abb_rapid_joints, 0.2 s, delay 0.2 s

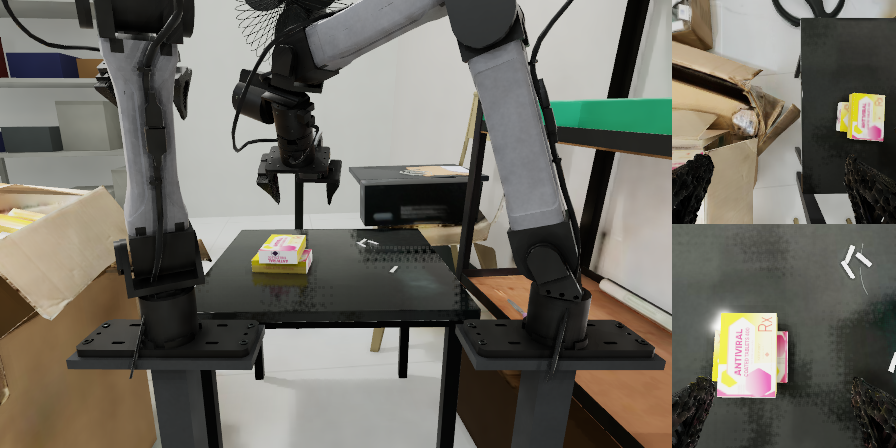R joints 60 109 90 -55 28 60, 276 93 144, 53 -2 -85, -7 -100 -2, 93. L joints 30 76 91 -79 15 27, 260 335 293, 48 0 -88, 0 -100 0, 88. Camera -423 26 280, 97 1 -26, 1 -100 -1
T_ROB_R: MoveAbsJ [60.0,109.0,89.9,-54.7,27.9,60.0], vmax, fine, tool0;
T_ROB_R: g_MoveTo 93.0;
T_ROB_L: MoveAbsJ [30.4,75.6,90.6,-79.5,14.6,26.7], vmax, fine, tool0;
T_ROB_L: g_MoveTo 87.7;

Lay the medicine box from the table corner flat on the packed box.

T_ROB_R: MoveAbsJ [59.2,107.1,89.5,-56.7,27.6,58.9], vmax, fine, tool0;
T_ROB_R: g_MoveTo 93.2;
T_ROB_L: g_MoveTo 88.0;
